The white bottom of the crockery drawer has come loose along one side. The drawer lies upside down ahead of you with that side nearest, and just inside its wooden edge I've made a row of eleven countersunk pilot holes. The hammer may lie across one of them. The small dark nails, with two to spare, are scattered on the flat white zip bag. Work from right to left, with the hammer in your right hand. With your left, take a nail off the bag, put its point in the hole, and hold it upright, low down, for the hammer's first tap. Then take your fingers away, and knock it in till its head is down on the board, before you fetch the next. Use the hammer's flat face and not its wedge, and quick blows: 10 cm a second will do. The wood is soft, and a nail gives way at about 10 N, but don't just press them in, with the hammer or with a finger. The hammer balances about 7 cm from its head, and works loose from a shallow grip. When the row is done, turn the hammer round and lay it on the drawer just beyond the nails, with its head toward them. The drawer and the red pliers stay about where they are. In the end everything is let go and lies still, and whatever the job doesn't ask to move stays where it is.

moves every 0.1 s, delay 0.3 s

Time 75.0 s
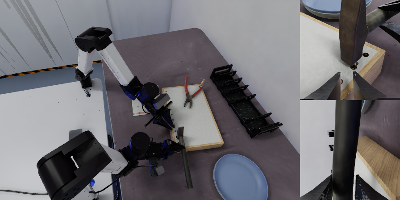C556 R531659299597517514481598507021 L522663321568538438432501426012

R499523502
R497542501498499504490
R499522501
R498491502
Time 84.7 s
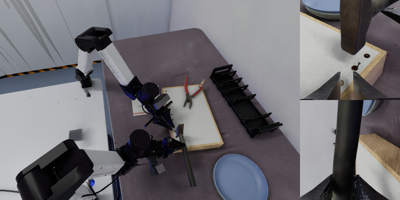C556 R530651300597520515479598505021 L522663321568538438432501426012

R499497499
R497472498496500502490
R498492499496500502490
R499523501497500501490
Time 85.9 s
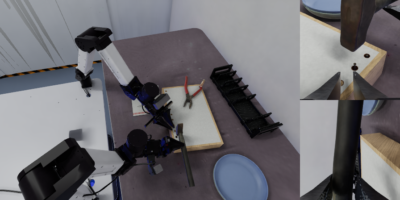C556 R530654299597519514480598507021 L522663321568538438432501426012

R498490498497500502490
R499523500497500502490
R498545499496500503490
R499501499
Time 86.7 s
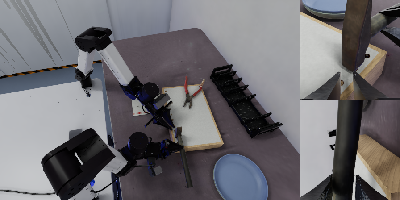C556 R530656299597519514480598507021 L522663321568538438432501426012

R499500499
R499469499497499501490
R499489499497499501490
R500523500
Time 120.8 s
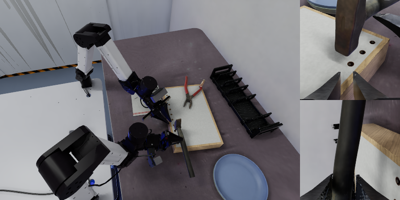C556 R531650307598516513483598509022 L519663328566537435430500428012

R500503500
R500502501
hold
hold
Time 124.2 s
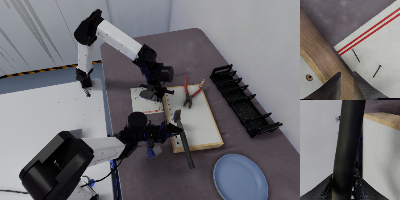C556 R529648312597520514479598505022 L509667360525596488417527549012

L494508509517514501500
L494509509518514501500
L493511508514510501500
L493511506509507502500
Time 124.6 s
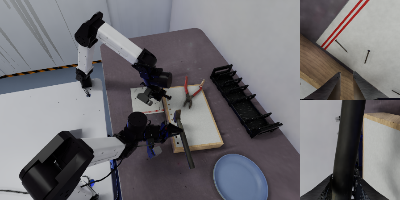C556 R529648312597520514479598505022 L509669364526596505428516567012

L495510504506505502500
L495510503506504502500
L494510504506504502500
L494509504505504502500
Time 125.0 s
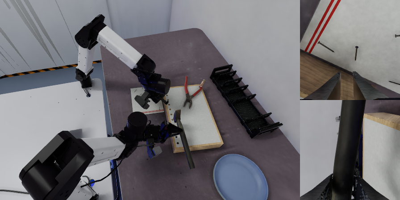C556 R529648312597520514479598505022 L508672366528595516436506577012

L495506502503503502500
L495504501502501502500
L495503501
L495503501
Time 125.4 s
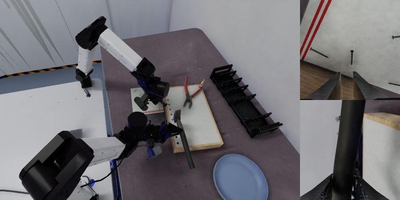C556 R529648312597520514479598505022 L508674367529594520439502579012

L495503501
L495502501
L495502501
L497502501
L498501501
hold
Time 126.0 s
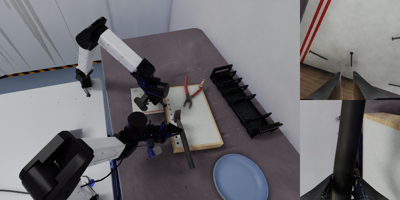C556 R529648312597520514479598505022 L507675367528594520439501580012

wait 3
L499506500
L499513500
L499514500
L499513500
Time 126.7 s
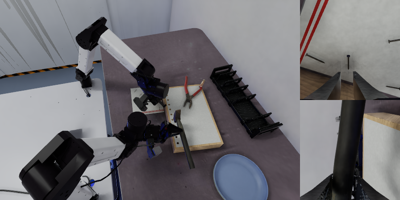C556 R529648312597520514479598505021 L506676367527594521439500580012

L500507500
L500505499
L499505499499500500488
L499505499499500501488
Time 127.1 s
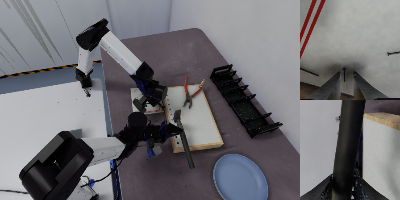C556 R529648312597520514479598505021 L505679367528594521439500580012

L497505501
L496505502
L497505501
L497505501
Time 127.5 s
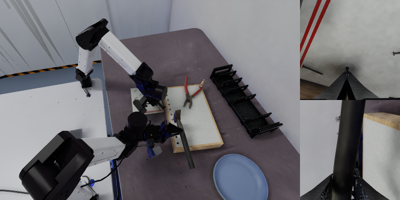C556 R529648312597520514479598505021 L506679367530593521440502580000

L499491498496497502500
L501478495491494502500
L503476492486490502500
L506478490483487499500
L504484490481486500500
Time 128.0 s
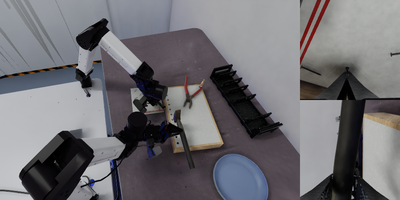C556 R529648312597520514479598505021 L505678367525595518437502577000

L505485489481486500500
L507484487481486499500
L507485485481486498500
L508485485480486498500
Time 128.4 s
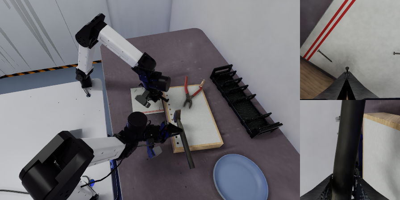C556 R529648312597520514479598505021 L506672364521598502424515563000

L509485485480486498500
L508487485480486499500
L508487483480486499500
L509486483480486499500
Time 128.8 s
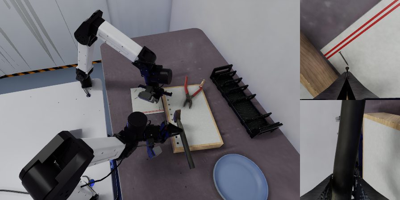C556 R529648312597520514479598505021 L507669360522596484414527544000

L510486483481485498500
L510486483481485498500
L510486483480486498500
L511486483480486498500
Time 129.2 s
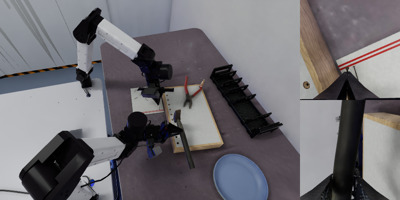C556 R529648312597520514479598505021 L508667356524592469408532524000

L512486483480486498500
L512486482480486498500
L512486483480485498500
L513486483480485497500
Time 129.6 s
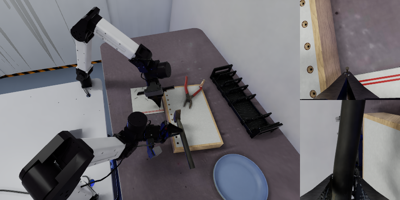C556 R529648312597520514479598505021 L510665350531583453406532496000

L513486482480486497500
L513485482479486497500
L512485482479486497500
L513484483480486497500
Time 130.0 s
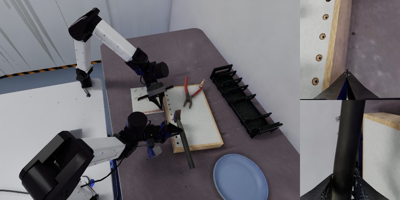C556 R529648312597520514479598505021 L512665345540572443408527471000

L513484484480486496500
L513486485480485496500
L513487486480485497500
L515487486480485497500
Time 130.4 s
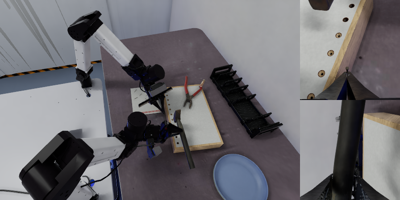C556 R529648312597520514479598505021 L514664340550558436416517449000

L516487486480485496500
L516489487487489496500
L516489489493494496500
L515489491496497496500
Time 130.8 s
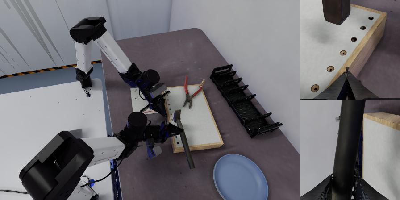C556 R529648312597520514479598505021 L516664335560546435425504434000

L513488492497498495500
L511489493498498495500
L511490493498498495500
L511491493498498496500
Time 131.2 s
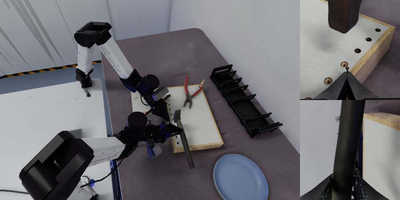C556 R529648312597520514479598505021 L519665332564542435429498429000

L511491494498499496500
L508491496499499496500
L506491497499499496500
L505491498499499497500
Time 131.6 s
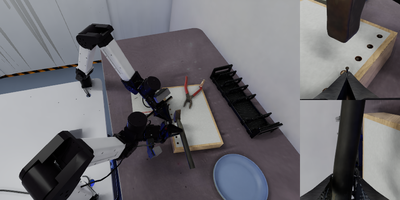C556 R529648312597520514479598505021 L522666329565540435430498429000

L505491498499499497500
L505491498499499497500
L504491498499499497500
L504492499499499497500
L503494500
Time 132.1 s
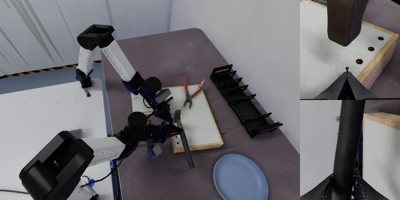C556 R529648312597520514479598505021 L522665329565540435430499429000

L502495500
L501497500
L501498500
hold
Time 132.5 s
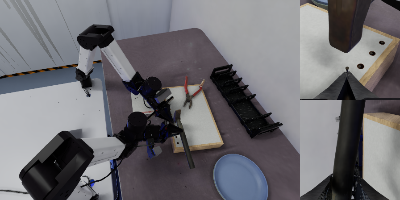C556 R529648312597520514479598505021 L523664329566538436430500428000

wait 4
R500503499 L500502500
R501506498 L500504500
R501506498 L500507500
R500505498 L499510500
R499503500 L498510501
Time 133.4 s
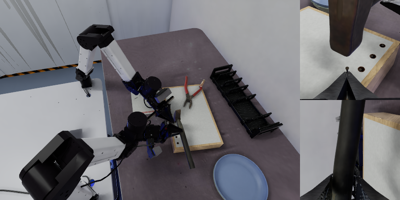C556 R529648312597519514480598505021 L524663328567537436430500428000

R499503500 L498509501
R499503499 L498508501
R500502500 L498508500
R500516500 L498507501
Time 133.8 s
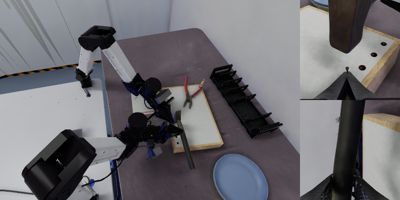C556 R529648312597519513480598506021 L524665328567537435431500428000

R500531500 L498506501
R499538499 L498505501
R500523500 L498505501
R498521498496499502490 L499504500
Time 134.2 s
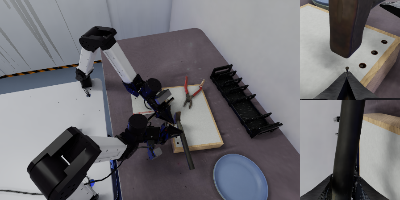C556 R529653312597520514479598505021 L524666328567537435431500428000

R497504498493499504490 L499502500
R497487498492499505490
R497476498494499504490
R497479503 L499500500500500500514
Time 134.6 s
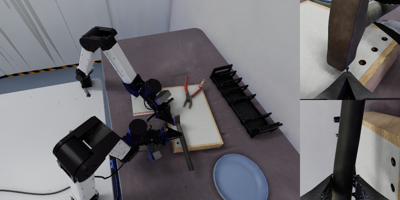C556 R530657312598515514483598511021 L524667328567538436431500428000

R495490506 L499499500500500500512
R496500504 L496495505500500500508
L492491510
R503498500 L488490516
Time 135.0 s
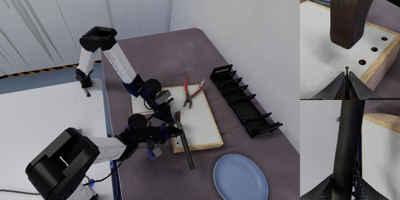C556 R528650313597519515480598505021 L524667328567537436431500428012

R505498501 L485492519
R502513499 L490496512
R497528498 L496499504
R494536497
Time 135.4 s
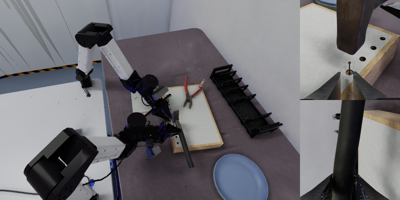C556 R529650313597520514479598504021 L519663334567537436431500427012

R498505499
R501484500497499502490
R503474501496499502490
R502495501
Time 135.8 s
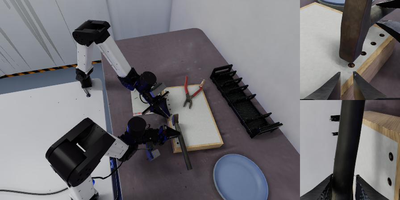C556 R528657313598517514481598508021 L519663335567537436431500427012

R497525499
R493541497497500502490
R498507499
R501484501497499502490
